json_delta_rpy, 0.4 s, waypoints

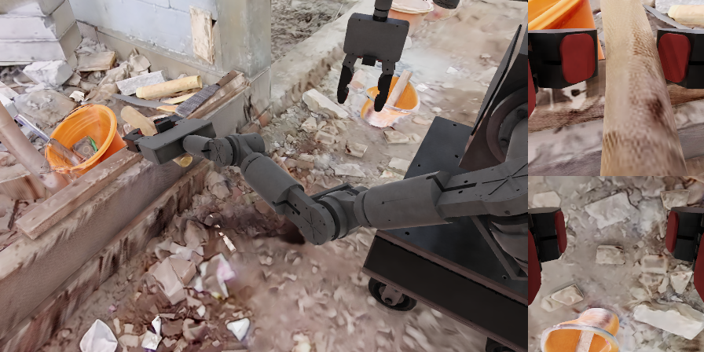R 431 -293 340, 0 0 -100, 98 19 0, 106. L 926 243 343, 88 -25 -41, -29 -96 -4, 21. Camera 135 823 1058, 37 -61 -70, -84 -54 2

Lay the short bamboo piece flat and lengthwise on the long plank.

{"right": {"position": {"x": 0.0, "y": -0.1, "z": 0.0}}, "left": {"position": {"x": 0.6, "y": -0.5, "z": -3.5}, "rotation": {"roll": 0.0, "pitch": 0.1, "yaw": -0.1}, "grip": 0.09}}
